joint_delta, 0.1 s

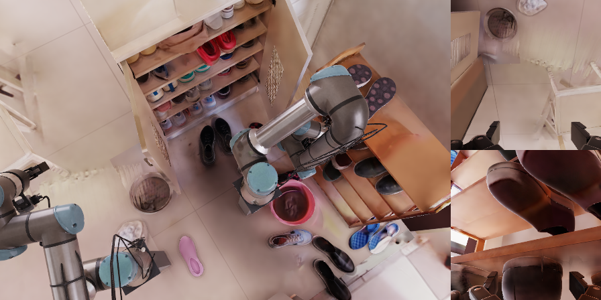R joints -9 -47 149 -250 -111 10, -37 -774 610, -47 -72 -51, 85 -53 -4, 86. L joints 71 -125 111 -103 -82 -15, 379 356 986, 47 -1 -88, 2 100 0, 87. Camera -148 -45 1979, 25 -16 -95, -53 -85 0

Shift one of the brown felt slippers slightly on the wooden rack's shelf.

R493504488506505495501 L500500500500500500501
